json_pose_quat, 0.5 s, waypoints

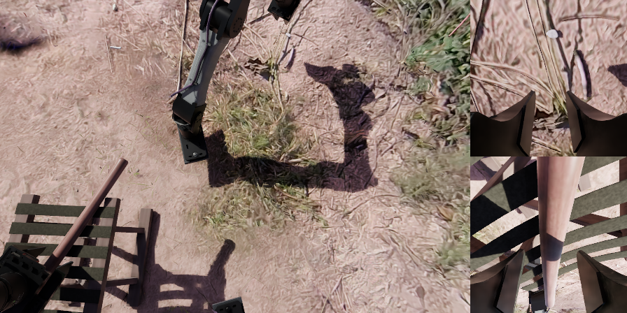R -331 -7 296, -13 13 -98, -72 66 19, 64. L 427 665 153, 43 37 -82, 64 -77 0, 38. Camera 58 -67 881, 8 32 -95, 97 -24 0
{"right": {"position": [-0.331, -0.007, 0.296], "rotation": [0.035, 0.401, -0.911, -0.088], "gripper": 0.064}, "left": {"position": [0.427, 0.665, 0.153], "rotation": [0.103, -0.897, -0.326, -0.279], "gripper": 0.038}}

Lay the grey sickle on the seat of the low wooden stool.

{"right": {"position": [-0.330, -0.008, 0.313], "rotation": [0.042, 0.400, -0.909, -0.110]}, "left": {"rotation": [0.103, -0.898, -0.326, -0.278]}}
